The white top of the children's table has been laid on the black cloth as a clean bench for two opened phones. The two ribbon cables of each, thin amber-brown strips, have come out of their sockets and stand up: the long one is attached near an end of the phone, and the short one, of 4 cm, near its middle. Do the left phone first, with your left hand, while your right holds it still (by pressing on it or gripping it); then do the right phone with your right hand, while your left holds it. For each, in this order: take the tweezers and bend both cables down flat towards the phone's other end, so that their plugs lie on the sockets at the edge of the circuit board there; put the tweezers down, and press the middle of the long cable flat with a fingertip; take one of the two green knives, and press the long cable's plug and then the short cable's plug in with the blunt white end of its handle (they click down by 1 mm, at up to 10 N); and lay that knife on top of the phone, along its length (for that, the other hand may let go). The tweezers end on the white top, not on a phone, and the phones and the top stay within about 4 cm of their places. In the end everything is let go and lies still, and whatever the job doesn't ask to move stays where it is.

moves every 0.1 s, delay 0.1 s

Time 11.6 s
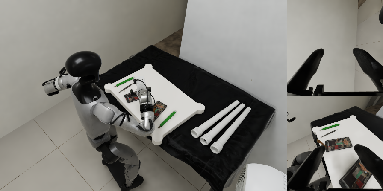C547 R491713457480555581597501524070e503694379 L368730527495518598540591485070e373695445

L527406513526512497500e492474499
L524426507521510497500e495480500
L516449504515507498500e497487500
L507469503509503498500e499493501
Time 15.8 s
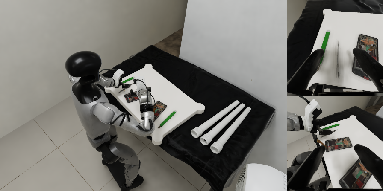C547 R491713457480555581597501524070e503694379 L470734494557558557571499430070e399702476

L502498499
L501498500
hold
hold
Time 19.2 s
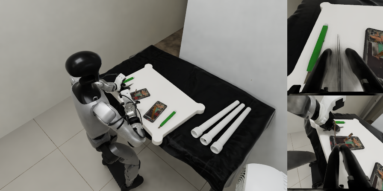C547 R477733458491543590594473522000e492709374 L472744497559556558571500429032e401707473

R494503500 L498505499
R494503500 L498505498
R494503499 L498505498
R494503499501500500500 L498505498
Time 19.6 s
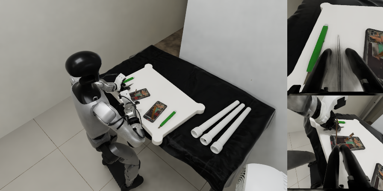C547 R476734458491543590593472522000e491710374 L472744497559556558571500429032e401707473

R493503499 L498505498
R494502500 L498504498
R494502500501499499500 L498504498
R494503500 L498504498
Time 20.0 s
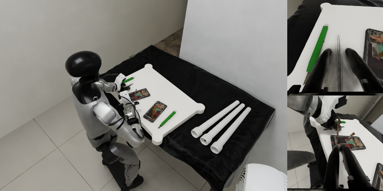C547 R476735458492542590593471521000e491710374 L472744497559556558571499429032e401707473

R493503500 L498504498
R493503499502499500500 L498504499
R493503499 L498503499
R493503499502499499500 L498503499
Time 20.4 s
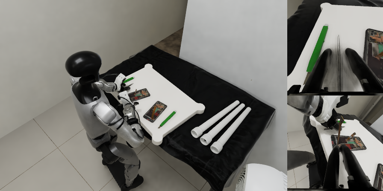C547 R475735459493541591593470521000e490711375 L472744497559556558571499429032e401707473

R494503499 L498503499
R493503500 L498503499
R494502500 L498503499
R494501499 L498503499
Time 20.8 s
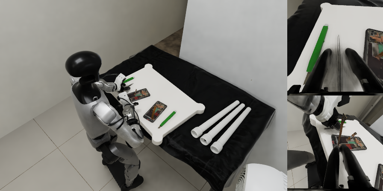C547 R475736459493541591592468521000e490711375 L472744497559556558571499429032e401707473

R495500498 L498503499
R495500498 L498503499
R495500498 L498503499
R495499499 L498503499
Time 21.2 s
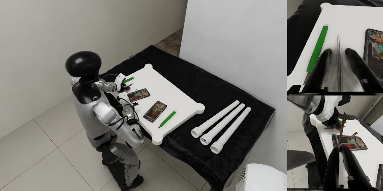C547 R474737459493541591593469521000e490712375 L472744497559556558571499429032e401707473

R497499500 L498503499
R498500500 L498503499
L498503499
L498503499
L498503499
L498503499
L498503499
L498503499499500501469
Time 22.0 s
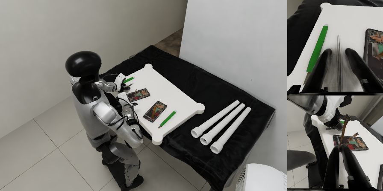C547 R473737459492540591593469522000e489712374 L472744497559556558571499429032e401707473

L498503499499500501469
L499503498499501501482
L499503498
L498503498
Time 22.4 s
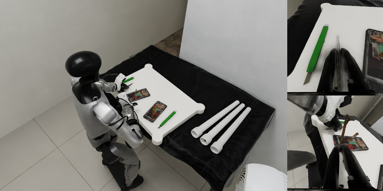C547 R473737459492540591593469522000e489712374 L472744497559556559571499429006e401707473

L498503498
L499503499
L499502499
L499502499
L499501499
L499497499
L499492499
L499487499
L501482501
L503478504
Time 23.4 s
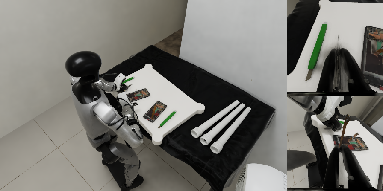C547 R473737459492540591593469522000e489712374 L471744495558560556569501428006e401706474

L505473506502498496496
L507475507502498495496
L507478507502499495496
L506483507503499495496
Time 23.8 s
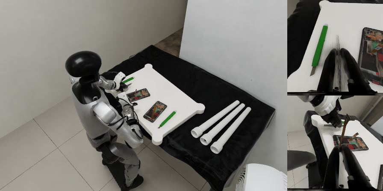C547 R473737459492540591593469522000e489712374 L471741495557562555569500428006e400704475

L506484507503499495496
L507485507503498495496
L507486506503498495496
L507486507503499495496
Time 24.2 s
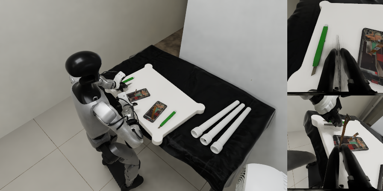C547 R473737459492540591593469522000e489712374 L471741495557562555569501428006e400704475

L507486506503499495496
L505488505502499496496
L503492504502499497496
L501496502
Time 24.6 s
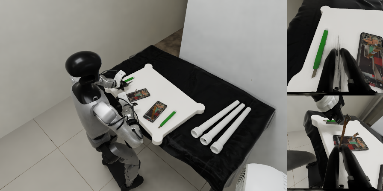C547 R473737459492540591593469522000e489712374 L472738496558558556570499428006e401703475

L500498502
hold
hold
hold
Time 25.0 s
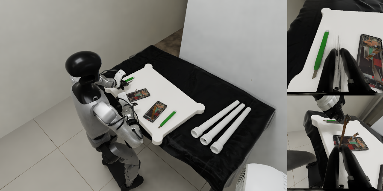C547 R473737459492540591593469522000e489712374 L472737497559558557570499429006e401703476

hold
R500501501 L500500499500503501496
R500502502 L499500498500506502496
R501504503 L498500496500512503496
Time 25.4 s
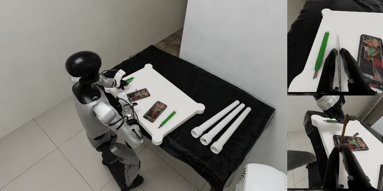C547 R473737459492540591593469522000e489712375 L472737497559557557569500428006e400702476

R502506504 L498501493499517504496
R502507505500501500500 L497501492498521504496
R502507506 L497500490498522505496
R501506505 L496500490498522505496
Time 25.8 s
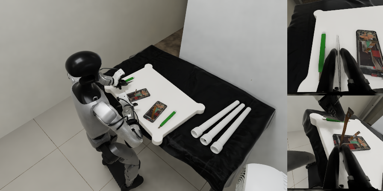C547 R474739460493540591593470521000e489713376 L471736495568560542550504413006e397694478

R501505503 L496499490499523505496
R501504502 L495499491499523504496
R501503501 L495499493500522505496
R500503501 L495498493500522504496
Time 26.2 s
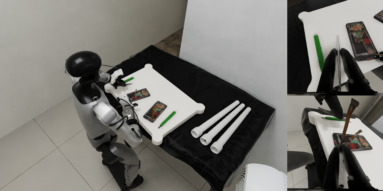C547 R474741461493540591593469520000e488714377 L470735491574565521523505403006e395686480

R499503501 L495498494500522504496
R500504500 L496497495500522504496
R499504500 L496498495500522505496
R499504500 L496499495500522505496
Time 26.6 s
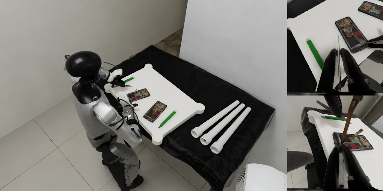C547 R474742461493540591593469520000e488714377 L470734488574567502498506400006e395682481

R500504500 L495501495500522506496
R500504500 L496501496500521505496
R500505500 L496501497500521506496
R500506499 L498501497500521505496
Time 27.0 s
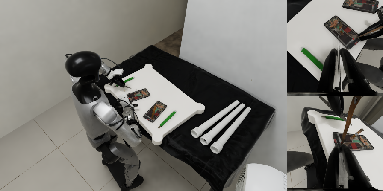C547 R474742462493539592593469520000e488714377 L469733485567571480466505406006e398681482

R500507498 L499501497500520505496
R500506498 L499502499500517505496
R500506498 L500502500500514505496
R500506498 L500503501499511504496
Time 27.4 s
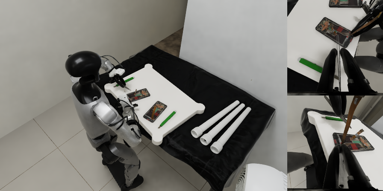C547 R474742462493538592593469520000e487714377 L470732483558574467447504416006e401683484

R500506498 L501502501499510503496
R500506498 L501502501499509503496
R500506498 L503501501500508502496
R500505498 L503501501499507502496
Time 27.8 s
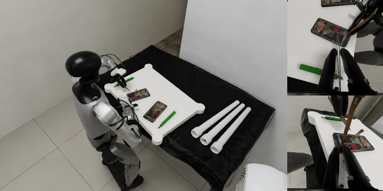C547 R474742462493538592593469520000e487714377 L471733483550576459434502425006e405685485

R501505498 L503500501499506502496
R501505498 L503500501499505502496
R501505498 L503500501499505502496
R501505498 L504500501499505501496
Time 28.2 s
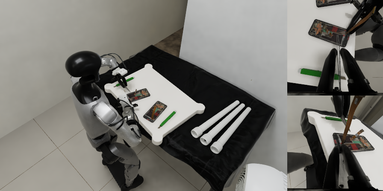C547 R474742462493538592593469520000e487714377 L471733482545577455429501430006e408686486

R501505498 L504500502499505501496
R501505498 L503500502499503501496
R501505498 L503499501499503501496
R501505498 L504499501499503501496
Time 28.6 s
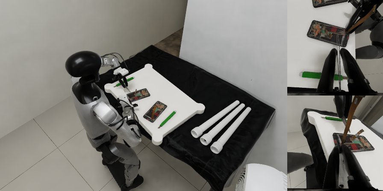C547 R474742462493538592593469520000e487714377 L472733482541578452424500435006e411687486

R501505498 L504499500499503500496
R501505498 L503499501499503500496
R501505498 L502498501
R501505498 L503498501
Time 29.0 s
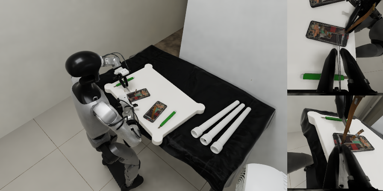C547 R474742462493538592593469520000e487714377 L473734482538578451421499438006e413688486

R501505498 L503498500
R501505498 L503498500
R501505498 L502499500
R501505498
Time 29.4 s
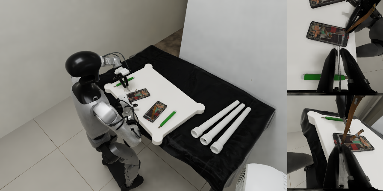C547 R474742462493538592593469520000e487714377 L473733483538578451421499439006e414688486

R501505498
R501505498
R501505498
R501505498
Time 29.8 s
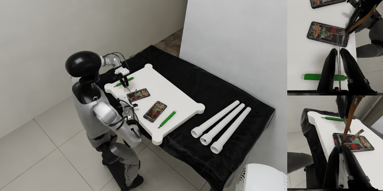C547 R474742462493538592593469520000e487714377 L473733483538578450422499438006e414688486

R501505498
R501505498
R501505498
R501502497
R501500497
R502497496
R503495495
R504497496
R503499498
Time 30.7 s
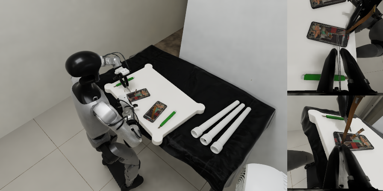C547 R474743461493540591592468521000e488714377 L473733483538578450421499438006e414688486

R502501499
R502502499
R502503499
R502505499
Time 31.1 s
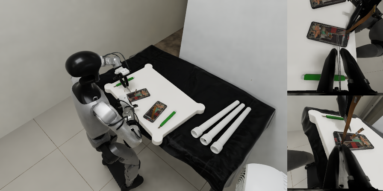C547 R474743460493540592593469521000e488714376 L473733483538578450421499438006e414688486

R502505499
R502505499
R502505499
R502505498
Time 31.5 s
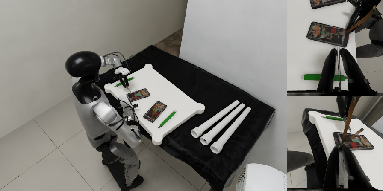C547 R474743461492538592593469521000e488714376 L473733483538578450421499438006e414688486

R502505498
R502505498
R502505498
R502504498
R502504498
R502504498
R502504498
R502504498
R502504498
R502504498
R502504498
R502504498
R502504498 L502500500
R502504498 L505500500
R502504498 L509500502
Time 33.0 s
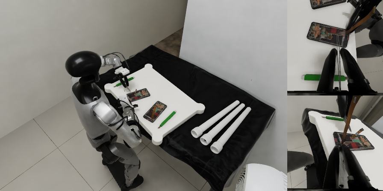C547 R474743461492538592593469521000e487714376 L474733482538578450421499438006e415688486

R502504498 L510500505501501501496
R502504498 L511502507
R502504498 L511503508
R502504498 L511505508
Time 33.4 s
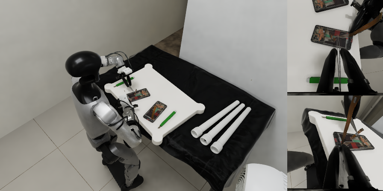C547 R474743461492538592593469521000e487714376 L479733483538577449420499439006e420689486

R502504498 L510506509
R502504498 L509508509
R502504498 L509510509
R502504498 L507512508
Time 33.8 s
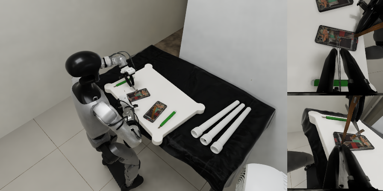C547 R474743461492538592593469521000e487714376 L483734485538577449420499439006e425690485

R502504498 L506513507
R502504498 L503513506
R502504498 L502513505
R502504498 L499512504
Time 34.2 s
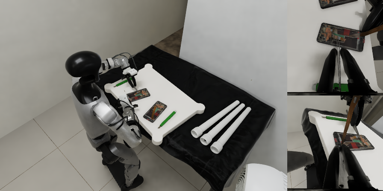C547 R474743461492538592593469521000e487714376 L485738487538577449421499439006e430692484

R502504498 L499511503
R502504498 L499509502
R502504498 L499508501
R502504498 L498504501
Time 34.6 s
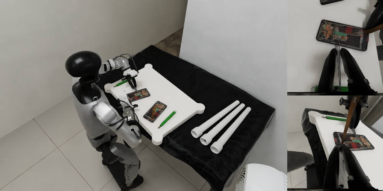C547 R474743461492538592593469521000e487714376 L486741487538577449421499439006e433693483

R502504498 L497502500
R502504498 L495498499
R502504498 L494494499e488489507
R502504498 L493490498e486487508
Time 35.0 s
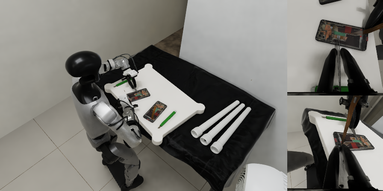C547 R474743461492538592593469521000e487714376 L485740488537578450420499439006e431692484

R502504498 L493489495
R502504498 L491492492
R502504498 L489495493
R502504498 L486498493
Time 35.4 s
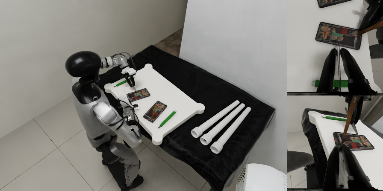C547 R474743461492538592593469521000e487714376 L483736486537578450420499440006e427689486

R502504498 L487498493
R502504498 L486498493
R502504498 L487497493
R502504498 L487496493
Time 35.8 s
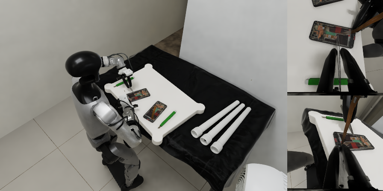C547 R474743461492538592593469521000e487714376 L477736484536579450420498440006e420687487

R502504498 L488496493
R502504498 L487496493
R502504498 L487496494
R502504498 L487496494
